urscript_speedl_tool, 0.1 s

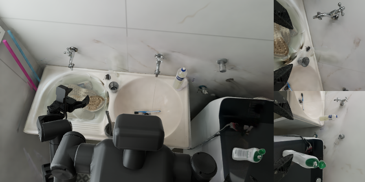R 491 1019 32, 6 47 88, 100 -1 -6, 95. L -288 1055 450, 31 59 74, 92 0 -39, 95. Camera 1267, 2 92 40, 100 -2 0

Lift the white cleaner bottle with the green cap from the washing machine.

speedl(in_tool([-0.028, 0.099, 0.017, -0.10, 0.04, 0.08]), a=5) # right
rq_move(0) # right
speedl(in_tool([0.000, 0.000, 0.000, 0.00, 0.00, 0.00]), a=5) # left
rq_move(0) # left
